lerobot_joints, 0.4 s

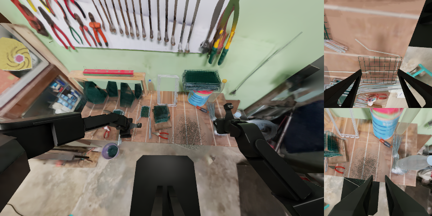R joints 14 34 15 -117 -26 -22 61, 417 -274 235, 53 4 -85, 8 -100 1, 29. L joints 36 -40 -87 70 23 -30 -38, 428 266 47, 2 -1 -100, -100 -8 -2, 85. Torso joints 0. Base. Camera 218 23 733, 50 1 -86, 1 -100 -1
{"right_j1.pos": 14.2, "right_j2.pos": 33.8, "right_j3.pos": 15.1, "right_j4.pos": -117.3, "right_j5.pos": -26.1, "right_j6.pos": -21.9, "right_j7.pos": 60.5, "right_grip.pos": 29, "left_j1.pos": 36.1, "left_j2.pos": -40.0, "left_j3.pos": -86.8, "left_j4.pos": 70.0, "left_j5.pos": 22.9, "left_j6.pos": -29.7, "left_j7.pos": -37.9, "left_grip.pos": 85, "t1.pos": 0.0, "forward.pos": 0.0, "left.pos": 0.0, "turn_left.pos": 0.0}

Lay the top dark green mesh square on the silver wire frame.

{"right_j1.pos": 14.2, "right_j2.pos": 33.8, "right_j3.pos": 15.1, "right_j4.pos": -117.3, "right_j5.pos": -26.1, "right_j6.pos": -21.9, "right_j7.pos": 60.5, "right_grip.pos": 30, "left_j1.pos": 35.6, "left_j2.pos": -38.7, "left_j3.pos": -87.2, "left_j4.pos": 67.5, "left_j5.pos": 22.0, "left_j6.pos": -29.4, "left_j7.pos": -36.4, "left_grip.pos": 81, "t1.pos": 0.0, "forward.pos": 0.0, "left.pos": 0.0, "turn_left.pos": 0.0}
